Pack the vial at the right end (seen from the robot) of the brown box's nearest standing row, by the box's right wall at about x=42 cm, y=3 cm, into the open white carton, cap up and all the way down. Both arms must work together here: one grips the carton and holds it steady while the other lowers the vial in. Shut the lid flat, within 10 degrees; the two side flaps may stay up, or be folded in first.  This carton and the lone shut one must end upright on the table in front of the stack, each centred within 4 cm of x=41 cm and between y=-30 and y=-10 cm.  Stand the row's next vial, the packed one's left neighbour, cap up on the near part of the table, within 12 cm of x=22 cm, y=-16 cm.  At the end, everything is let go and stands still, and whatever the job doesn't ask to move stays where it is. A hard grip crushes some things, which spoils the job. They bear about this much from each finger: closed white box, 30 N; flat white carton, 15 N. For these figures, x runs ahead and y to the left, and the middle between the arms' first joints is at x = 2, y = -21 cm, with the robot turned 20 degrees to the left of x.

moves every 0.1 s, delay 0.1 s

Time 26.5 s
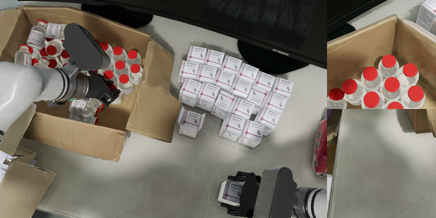C573 R538706266445582516529500596053e605640204 L473702323536589529562500422021e428627248

R500500500500500500493 L498448499501504499500
R500500500500500500493 L496441494500508500500
R500500500500500500493 L495435488500514500500
R500500500500500500493 L497433482501519500500
R500500500500500500493 L510452465501521500500
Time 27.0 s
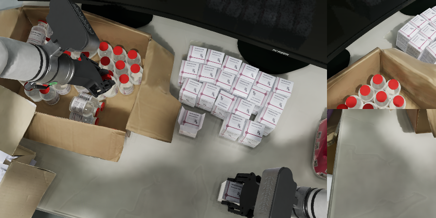C573 R538706266445582516529500596043e605640204 L473675319541588523549499413021e423617252

R500500500500500500493 L523472451500522500500
R500500500500500500493 L531494441499521500500
R500500500500500500495 L533503442500519501500
R500500500500500500495 L535518442499518500500
R500500500500500500506 L534527446499517499500
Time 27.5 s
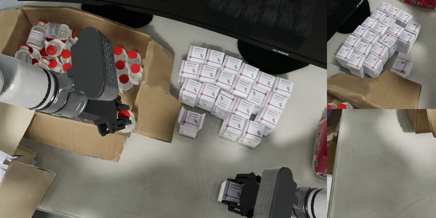C573 R538706266445582516529500596040e605640204 L487667293546589507514501401021e420617250

L527543456499509499500
L522554467e511542471
L516556474e512540468
L516552477
L511538486
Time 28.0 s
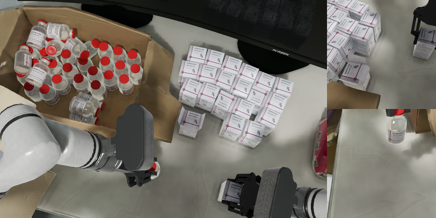C573 R538706266445582516529500596040e605640204 L498691275546589501502500400021e424633239

L506526493
L503518499
L501516499
L500509500
L500503499
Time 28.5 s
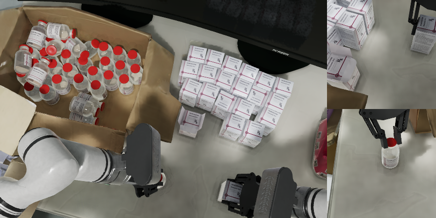C573 R538706266445582516529500596040e605640204 L500703272547588501502500400021e426639233

hold
hold
hold
R491496514 L500500500500500500521
R481493528 L500500500500500500521
R469494544 L500500500500500500515
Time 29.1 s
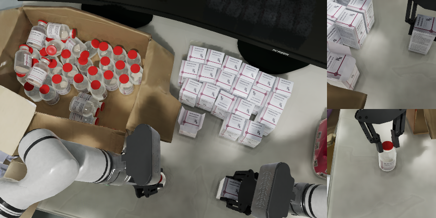C573 R536706269445582516529500596040e604640209 L500703272547588501503500400032e426639232

R462497552
R472497551 L498486500
R485497544 L495471501
R499499539 L484459507
R504498536 L474454512
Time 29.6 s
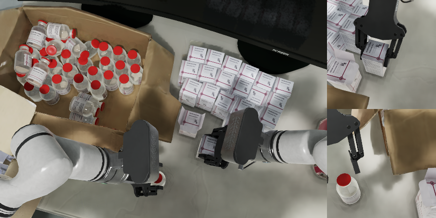C573 R525706292446582516529500596040e596642232 L499695272548588501503500400040e425636235

R506501525 L470456515
R503503514 L472461513
R500502505 L479474509
R500501503 L486484506
L494493502
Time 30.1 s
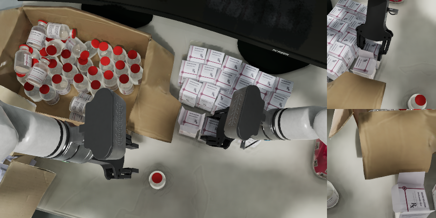C573 R527706301445582516528500596040e594639239 L488677278547588501503500400040e418626241

L497497501
hold
hold
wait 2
R501501500500500500514
R501501500500500500512
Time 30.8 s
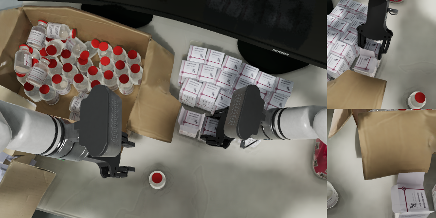C573 R527706301445582516528500596041e594639239 L487676278547588501503500400040e417625241

R500500499500500500509
hold
hold
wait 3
R508487497
R517474495
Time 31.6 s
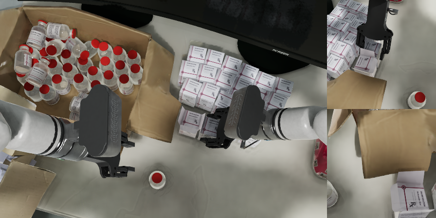C573 R527706301445582516528500596051e595639239 L487676278547588501503500400040e417625241

R529465492
R535463486
R539467480
R540472476
R530482481
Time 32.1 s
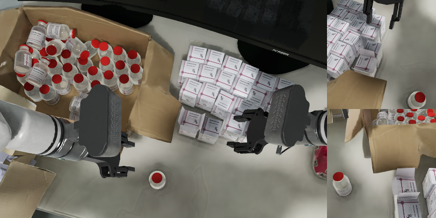C573 R541688294444581517528499596051e606633234 L487676278547588501503500400040e417625241

R520489488
R509495495
R504499499
hold
hold
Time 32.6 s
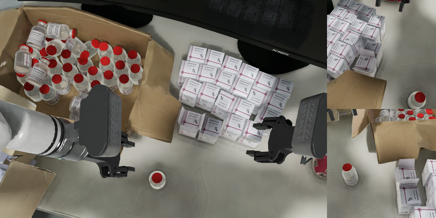C573 R548684290445582517528500596051e612631229 L487676278547588501503500400040e417625241

hold
hold
hold
hold
hold
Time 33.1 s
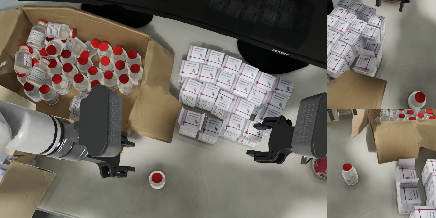C573 R548684290445582517528500596051e612631229 L487676278547588501503500400040e417625241

hold
hold
hold
hold
hold
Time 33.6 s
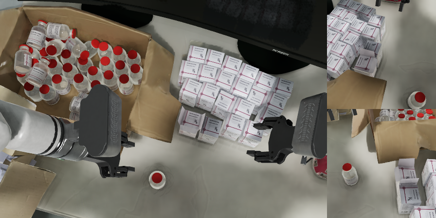C573 R548684290445582517529500596051e612631229 L487676278547588501503500400040e417625241

done
